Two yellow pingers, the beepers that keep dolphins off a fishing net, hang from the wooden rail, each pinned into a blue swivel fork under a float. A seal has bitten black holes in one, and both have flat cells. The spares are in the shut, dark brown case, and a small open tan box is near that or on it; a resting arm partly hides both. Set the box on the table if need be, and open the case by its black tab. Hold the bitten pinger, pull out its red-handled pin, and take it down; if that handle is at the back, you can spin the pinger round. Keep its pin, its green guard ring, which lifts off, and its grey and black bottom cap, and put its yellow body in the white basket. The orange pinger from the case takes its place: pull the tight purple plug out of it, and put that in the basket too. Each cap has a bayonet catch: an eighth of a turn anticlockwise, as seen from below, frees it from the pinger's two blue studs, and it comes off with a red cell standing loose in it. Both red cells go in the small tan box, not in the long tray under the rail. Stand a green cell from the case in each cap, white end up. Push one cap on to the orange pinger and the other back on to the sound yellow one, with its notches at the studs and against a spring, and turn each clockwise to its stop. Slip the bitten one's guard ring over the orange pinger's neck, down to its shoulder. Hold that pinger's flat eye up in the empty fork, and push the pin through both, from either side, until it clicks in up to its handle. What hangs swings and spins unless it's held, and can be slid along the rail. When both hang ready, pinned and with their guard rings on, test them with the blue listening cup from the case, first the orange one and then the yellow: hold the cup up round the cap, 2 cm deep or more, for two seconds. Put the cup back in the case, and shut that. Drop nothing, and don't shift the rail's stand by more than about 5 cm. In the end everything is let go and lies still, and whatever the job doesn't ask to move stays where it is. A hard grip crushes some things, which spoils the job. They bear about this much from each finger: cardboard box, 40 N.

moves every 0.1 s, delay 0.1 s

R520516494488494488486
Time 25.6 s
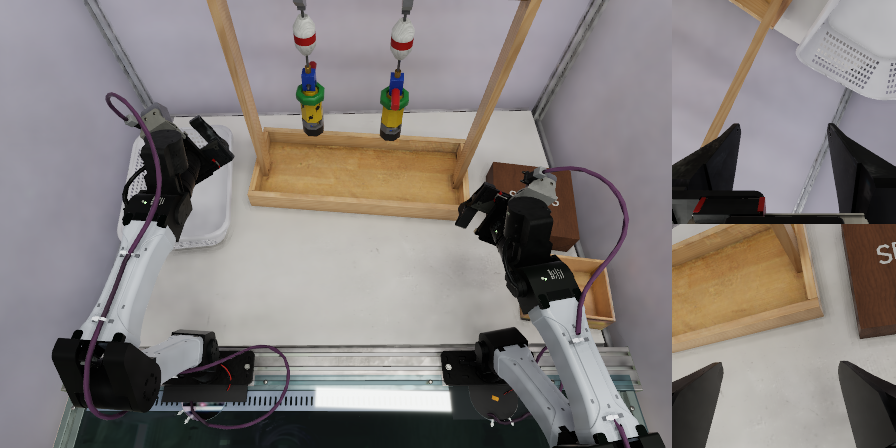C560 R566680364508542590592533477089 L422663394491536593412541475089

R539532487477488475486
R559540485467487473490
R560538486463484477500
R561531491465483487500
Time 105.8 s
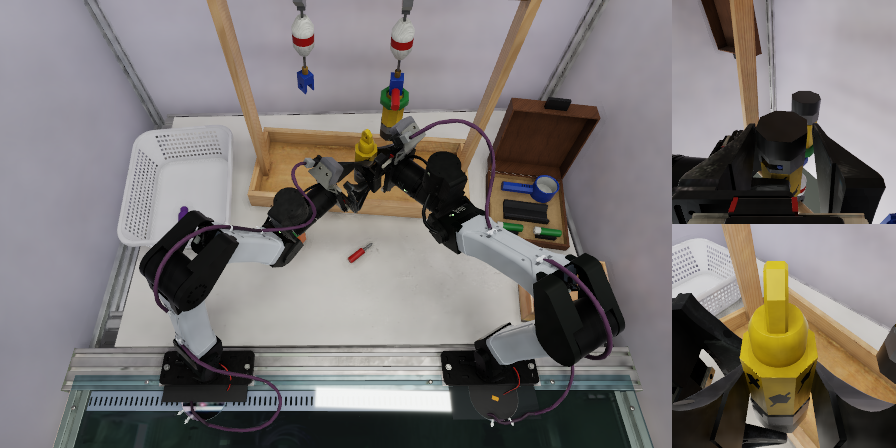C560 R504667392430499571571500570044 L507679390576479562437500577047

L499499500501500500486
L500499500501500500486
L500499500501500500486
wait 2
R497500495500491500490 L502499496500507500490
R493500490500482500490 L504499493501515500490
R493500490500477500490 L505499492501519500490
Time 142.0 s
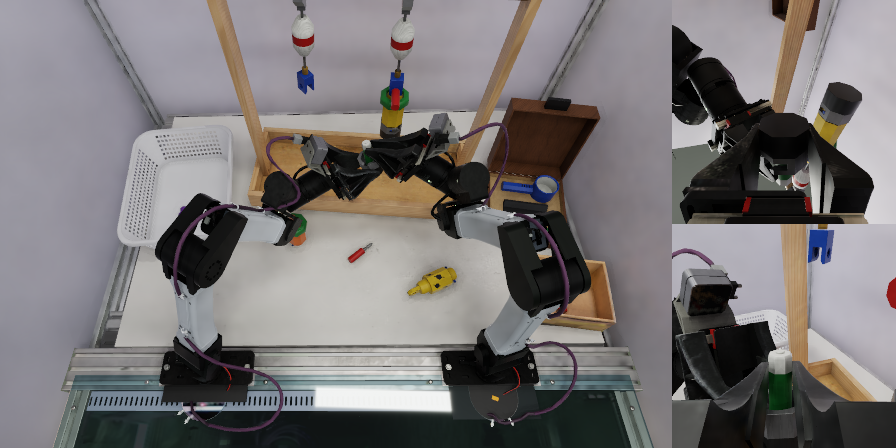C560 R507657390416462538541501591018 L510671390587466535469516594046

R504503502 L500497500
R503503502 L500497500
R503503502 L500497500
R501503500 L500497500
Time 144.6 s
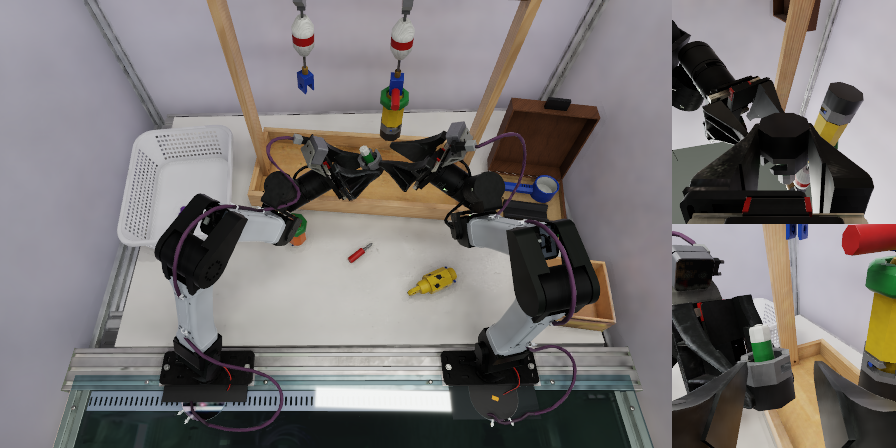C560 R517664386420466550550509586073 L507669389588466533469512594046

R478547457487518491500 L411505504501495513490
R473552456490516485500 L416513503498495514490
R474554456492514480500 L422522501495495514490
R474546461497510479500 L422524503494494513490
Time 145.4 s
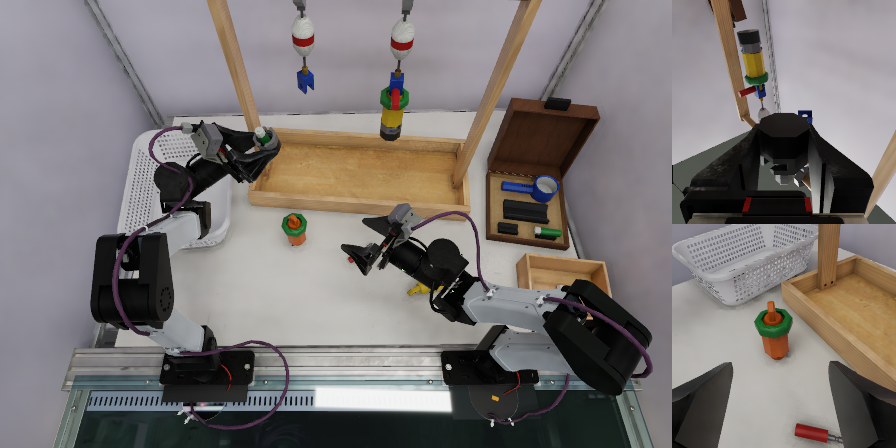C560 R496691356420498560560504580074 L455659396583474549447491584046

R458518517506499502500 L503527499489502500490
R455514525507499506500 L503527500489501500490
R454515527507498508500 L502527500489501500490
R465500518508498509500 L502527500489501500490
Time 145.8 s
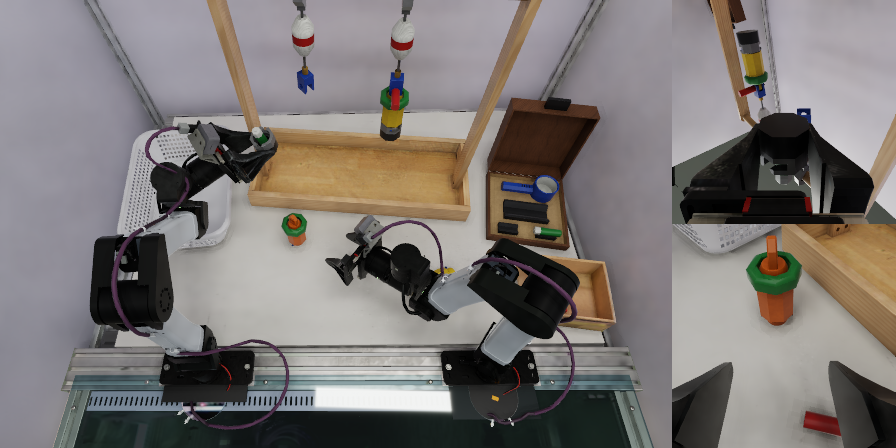C560 R486712362422511561562501579074 L455659396583475549448491585046

R476484509508497510500 L502527500488501500490
R484466503510497512500 L502524500489501500490
R485461502510497512500 L502517501492501500490
R486466501508497511500 L501511502496501500490
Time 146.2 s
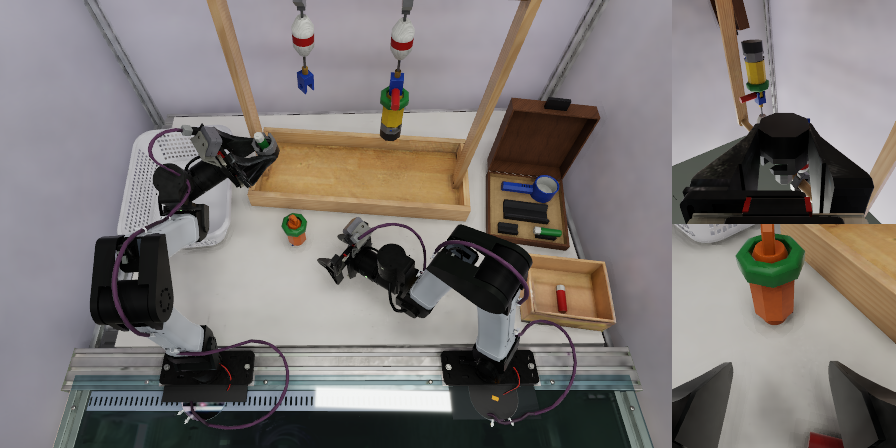C560 R483715364422510561562501579074 L456664395584479550448498586046

R486470501507497509500 L501506502
R488474500506497508500 L500504501
R492481500504498506500
R496490498502498503500 L500497499
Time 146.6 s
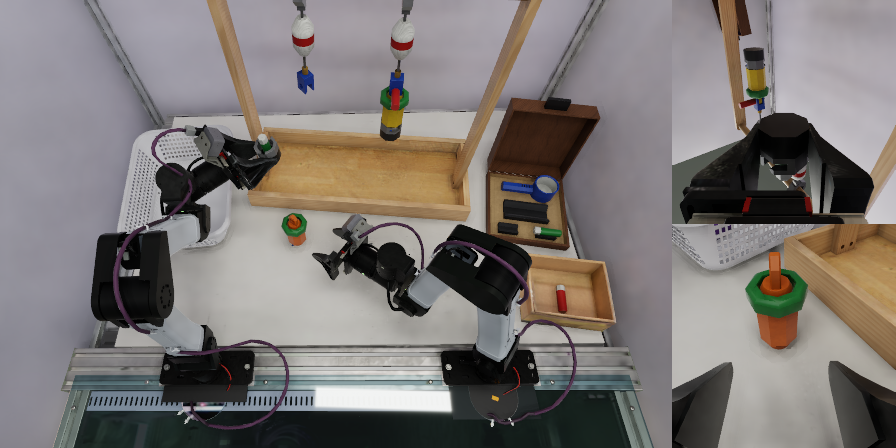C560 R481709365421501561561501579074 L456667396584480550449500586046

R498495498 L500497499
R499498499 L500497499
R499499499 L500497500
L500497500
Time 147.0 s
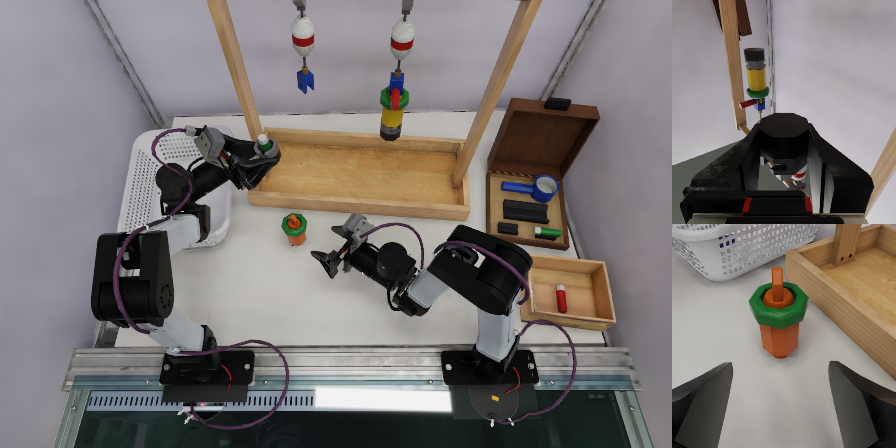C560 R480707365420499560560501580074 L456667396584480550449500586046

R500502499 L500497500
R500502500 L500498500
R500502500
R501503500
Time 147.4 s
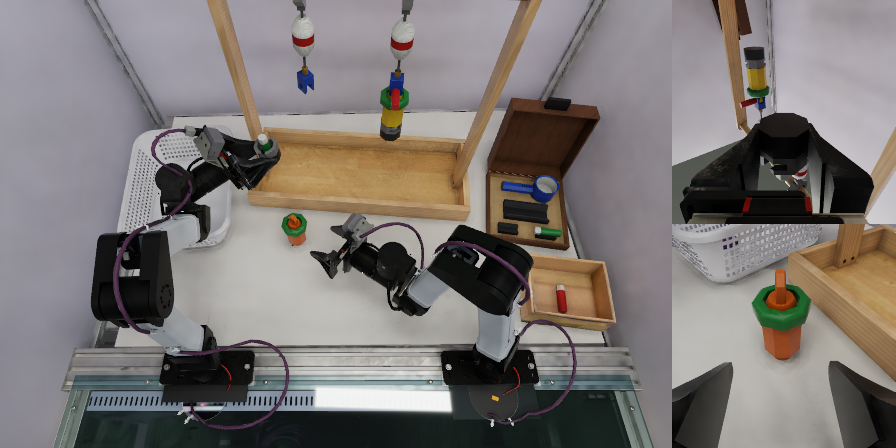C560 R480707364420499560560501580074 L456666396584479550449499586046

R501503500
R501503500
R501503500
R490511508
R480519517500500500500
R471528522
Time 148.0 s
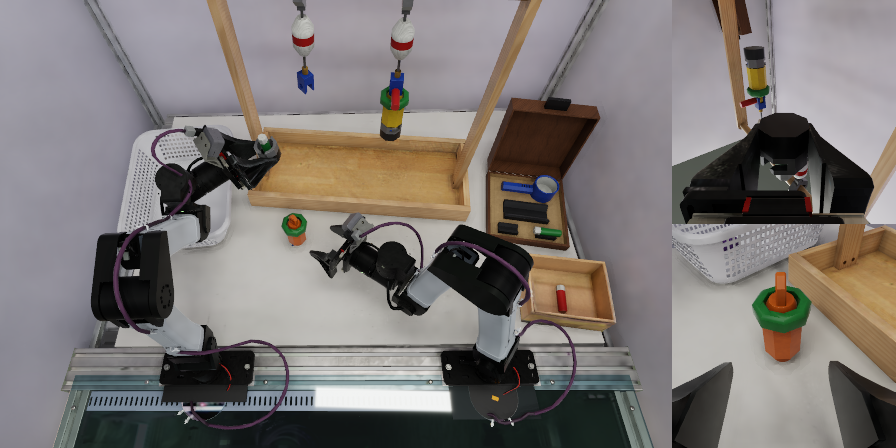C560 R477706366420497560560501580074 L456666395584479550449499586046

R471538521
R474535519498500498500
R474526518
R474520518
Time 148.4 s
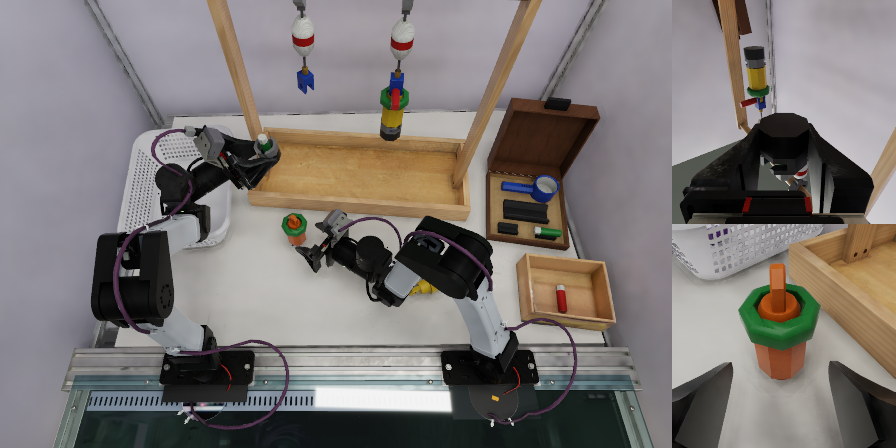C560 R468716374420499559559501580074 L456666395584479550449499586046

R475522517
R484523510
R493521504498500497500
R500520498498500497500
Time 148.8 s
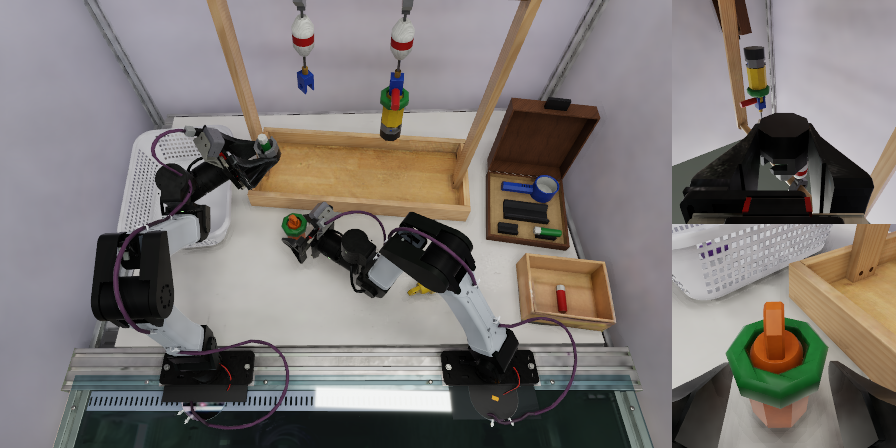C560 R462717379420496559559501580074 L456666395584479550449499586046

R501519497498500497500
R501519497498500497500
R501518497498500497500
R501515498498500498500
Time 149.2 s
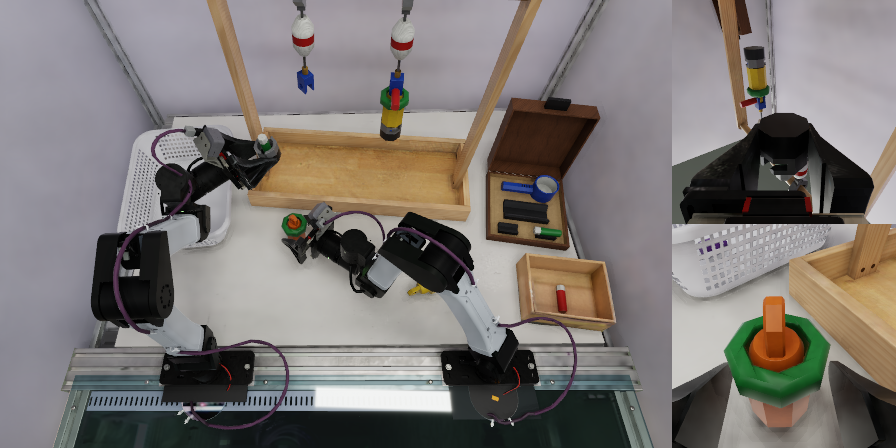C560 R462719378419498559559501581074 L456666395584479550449499586046

R501508499
hold
hold
hold
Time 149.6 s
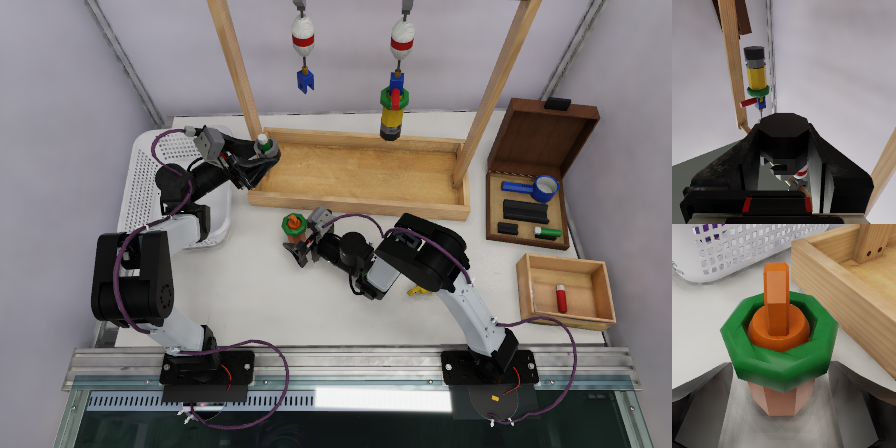C560 R462722378419500559559501581074 L456666395584479550449499586046

hold
hold
hold
hold
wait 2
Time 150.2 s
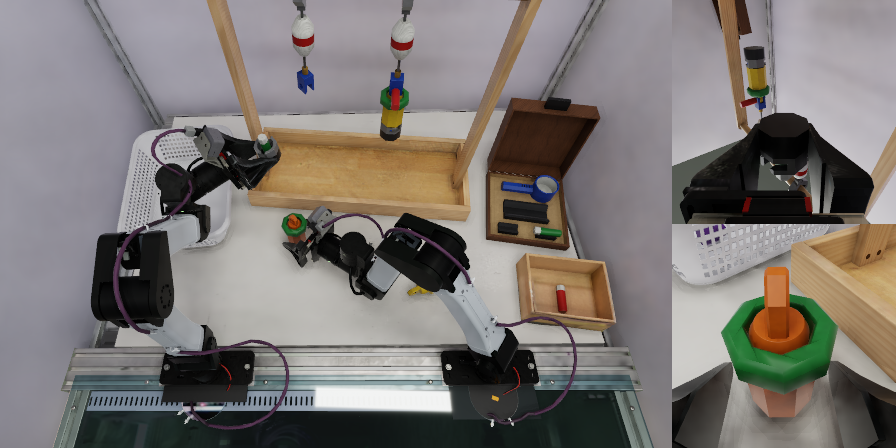C560 R462721378419499559559501581074 L456666395584479550449499586046

hold
hold
R500501500500500499460
R500501500500500499460
R500501500500500499467
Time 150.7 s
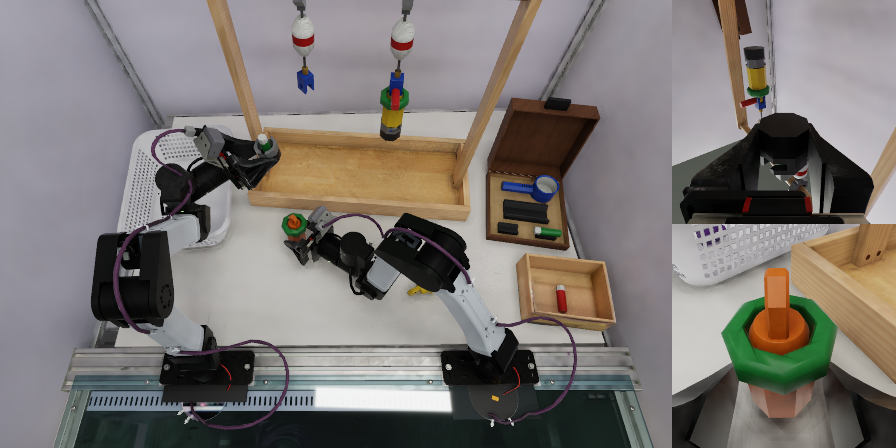C560 R462721378419499559559501581044 L456666395584479550449499586046

R500501500500500499486
R500501500500500500486
R500501500500500500486
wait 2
R508489495498499497490
R515477491496499495490
R526462492495497494490
